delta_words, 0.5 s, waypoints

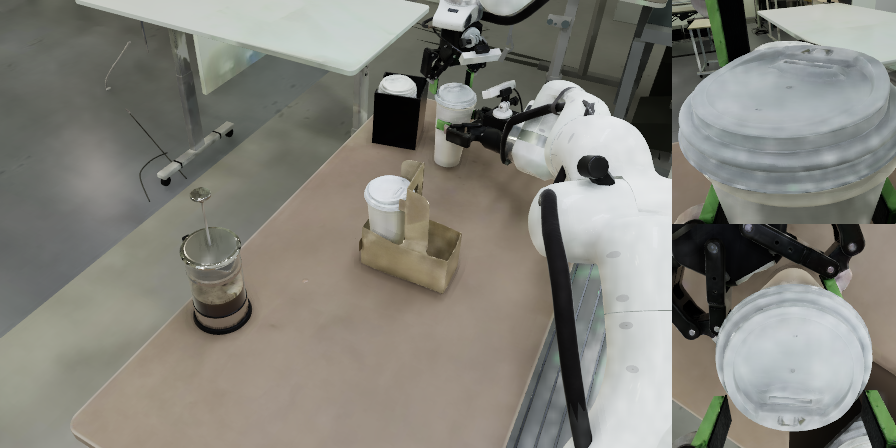R 257 647 1203, 1 100 1, -94 1 -34, 80. L 261 710 1185, -69 9 72, 72 -1 69, 78. Camera 824, 0 66 75, 100 0 0

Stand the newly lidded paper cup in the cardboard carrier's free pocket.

R down 13 away 1 tipleft 1 close 11 L right 0 tipaway 0 close 1
